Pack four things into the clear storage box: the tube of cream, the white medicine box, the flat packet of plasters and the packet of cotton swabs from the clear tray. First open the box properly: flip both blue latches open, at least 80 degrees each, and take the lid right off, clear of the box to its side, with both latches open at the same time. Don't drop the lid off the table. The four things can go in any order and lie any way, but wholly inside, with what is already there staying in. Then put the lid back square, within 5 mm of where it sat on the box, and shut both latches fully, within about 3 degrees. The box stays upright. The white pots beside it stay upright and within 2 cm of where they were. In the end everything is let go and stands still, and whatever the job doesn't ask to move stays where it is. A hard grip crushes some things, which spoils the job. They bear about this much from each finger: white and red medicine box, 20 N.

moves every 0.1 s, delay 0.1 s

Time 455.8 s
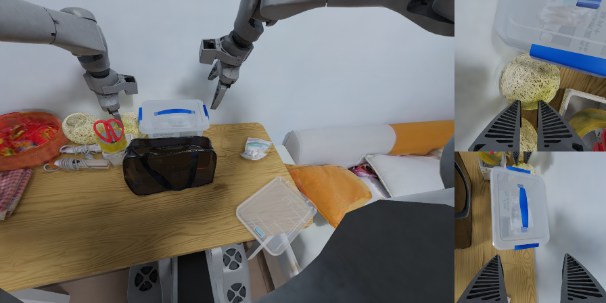C548 R496595409472590535482460590119e586506331 L405635397487597520553524418032e421512306 E485549

L494501498
L495501498
L494501498
L494502497
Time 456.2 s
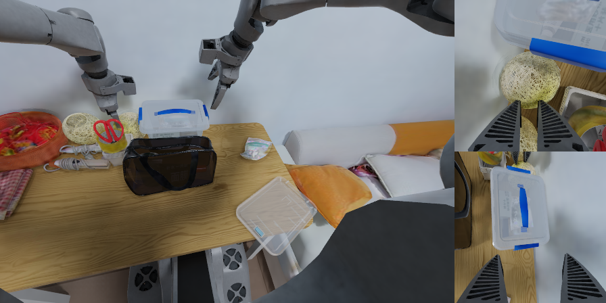C548 R496595409472590535482460590119e586506331 L403636396487597520553524418032e419512305 E485549

L494501498
L495501498
L494502498
L494502498
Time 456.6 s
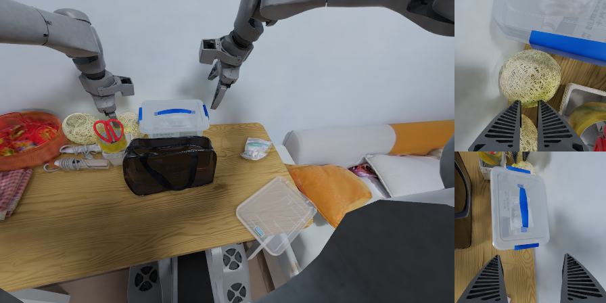C548 R496595409472590535482460590119e586506331 L402636396487597520553524418032e418512305 E485549

L496501499
L498501499
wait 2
L498500500
hold
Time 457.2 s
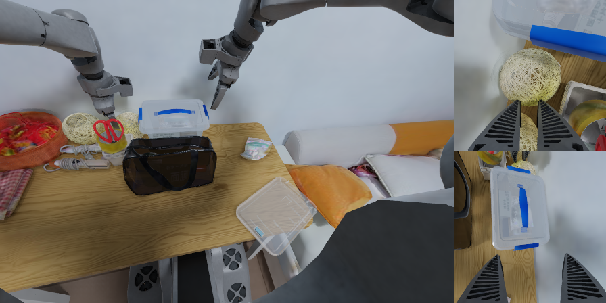C548 R496595409472590535482460590119e586506331 L401637395487597520553524418032e418512304 E485549

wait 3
L501500501
L503501501
L505502501
L505502501
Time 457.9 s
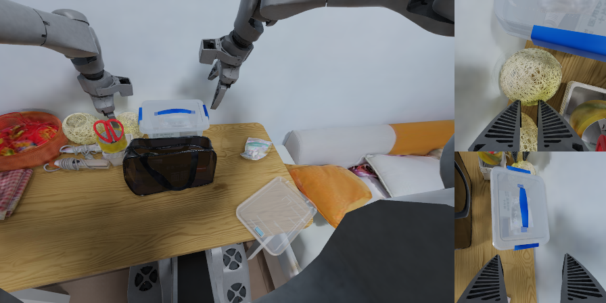C548 R496595409472590535482460590119e586506331 L401636396487597520553524418032e418512305 E485549

L506503502
L506503501
L505504500
L504504500
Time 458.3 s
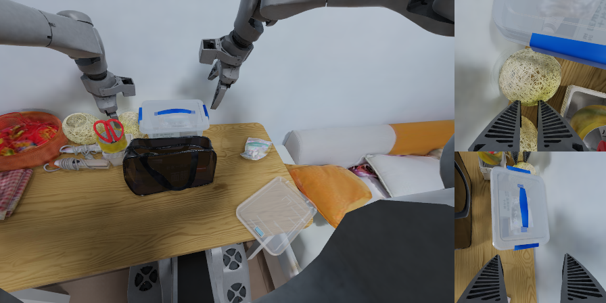C548 R496595409472590535482460590119e586506331 L403637397487597521552525418032e419513305 E485549

L504505500
L504505499
L500500500
L500500500
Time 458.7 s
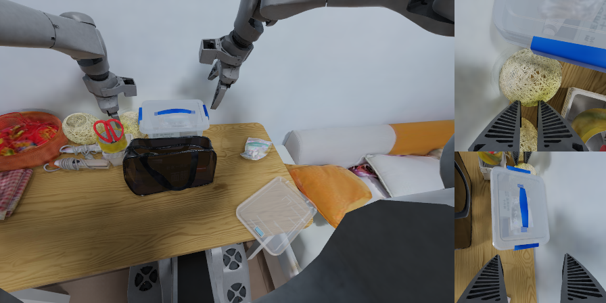C548 R496595409472590535482460590119e586506331 L403637398487597521553525419032e420513306 E485549

hold
L502502499
L502502499
L502502499
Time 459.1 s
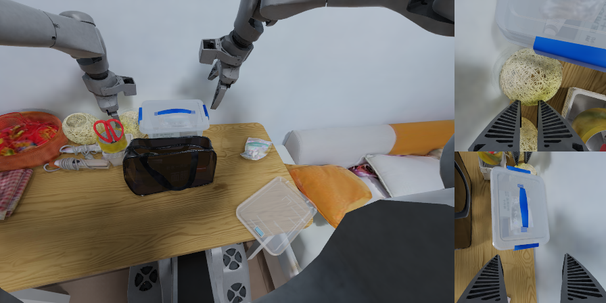C548 R496595409472590535482460590119e586506331 L403637398487597521553525419032e421513306 E485549

L501502499
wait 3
L499501499
L497502497
L496503497
L500500500
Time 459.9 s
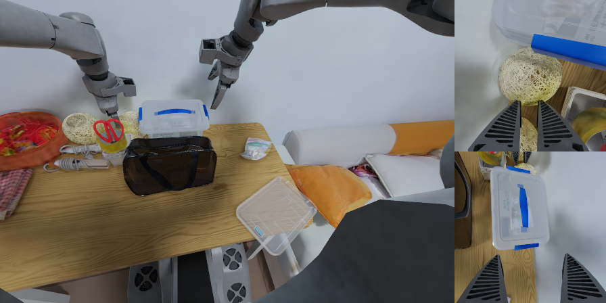C548 R496595409472590535482460590119e586506331 L402638397487597521553524419032e421514306 E485549

L500500500
hold
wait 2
L498501498
L496501498
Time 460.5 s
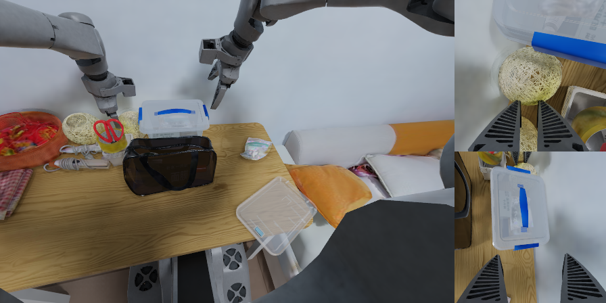C548 R496595409472590535482460590119e586506331 L402638397487597520553524419032e420514306 E485549

L496500498
L496500498
L496500498
L495500499
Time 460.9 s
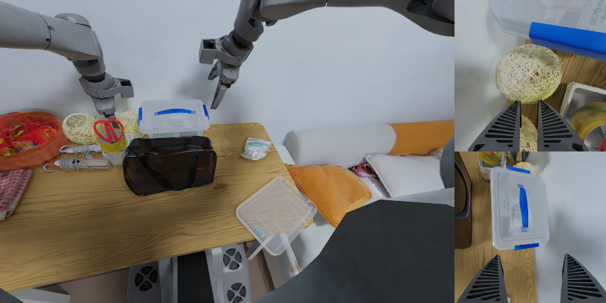C548 R496595409472590535482460590119e586506331 L401639395487597520553524418032e419514305 E485549

L495500500
L494500500
L496499500
L498499501
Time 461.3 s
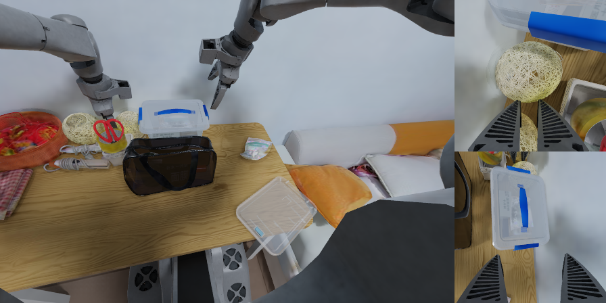C548 R496595409472590535482460590119e586506331 L400639395487597520553524418032e418514304 E485549

L498498502
L498498502
L498498502
L498498502
L499498502
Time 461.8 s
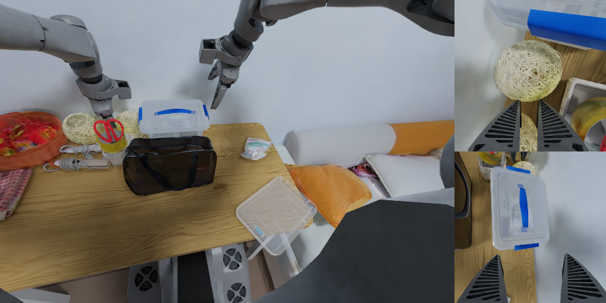C548 R496595409472590535482460590119e586506331 L399639395487597520553524418032e417514304 E485549

hold
hold
hold
hold
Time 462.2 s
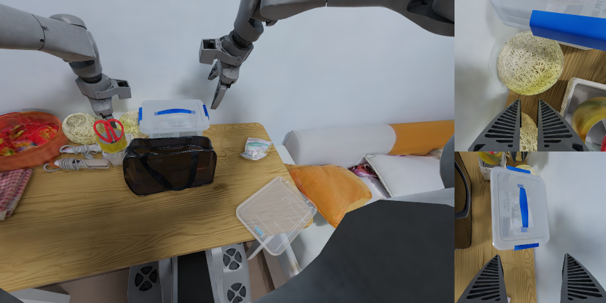C548 R496595409472590535482460590119e586506331 L399639395487597520553524418032e417513304 E485549

hold
L501498500
L501496500
L501495500
L500496499
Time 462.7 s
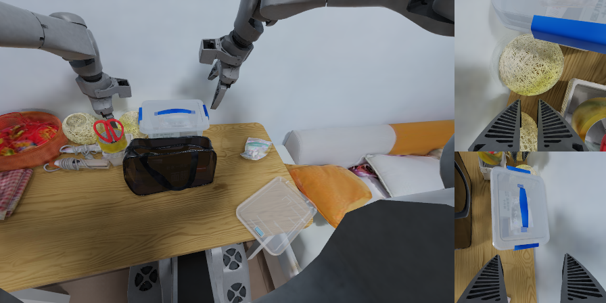C548 R496595409472590535482460590119e586506331 L399637396487597521552525418032e417513304 E485549

L501497498
L501496497
L501495497
L501497498
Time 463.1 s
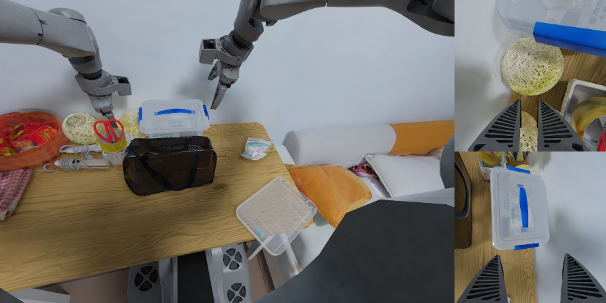C548 R496595409472590535482460590119e586506331 L400636396487597521552525418032e417511304 E485549

L501497498
L502496498
L502496498
L502498498
